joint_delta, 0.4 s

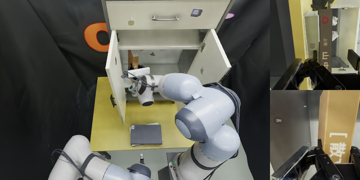R joints 41 7 -11 -132 -154 136 -14, 621 -13 540, 97 20 -12, 20 -98 -3, 39. L joints -110 84 -5 -97 69 86 -93, 94 -41 60, 100 2 0, 0 0 100, 61. Camera -87 -12 1343, 53 0 -85, -3 -100 -2

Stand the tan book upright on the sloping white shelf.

R484597498595485503526461 L500500500500500500500501
